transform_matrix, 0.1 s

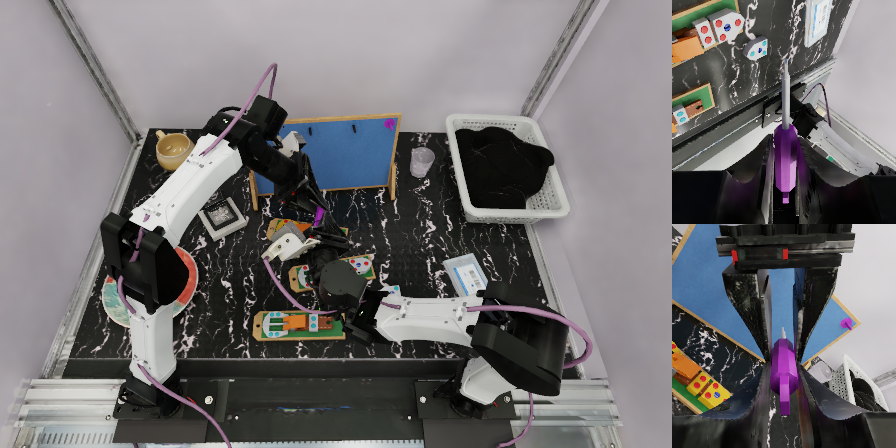R 300 -9 242, 96 27 6, 15 -70 69, 16. L 332 -4 240, -2 -71 -71, 16 -70 70, 17. Camera -124 -21 889, 54 -2 -84, 0 -100 2
right matrix: -0.236 0.154 0.959 0.300 0.657 -0.702 0.274 -0.009 0.716 0.695 0.065 0.242; gripper: 0.016
left matrix: 0.988 0.156 -0.016 0.332 0.100 -0.702 -0.705 -0.004 -0.121 0.695 -0.709 0.240; gripper: 0.017

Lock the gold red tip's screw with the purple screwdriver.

right matrix: -0.237 0.152 0.960 0.300 0.657 -0.702 0.273 -0.009 0.715 0.696 0.066 0.242; gripper: 0.004
left matrix: 0.987 0.157 -0.016 0.332 0.100 -0.701 -0.707 -0.004 -0.122 0.696 -0.707 0.240; gripper: 0.030
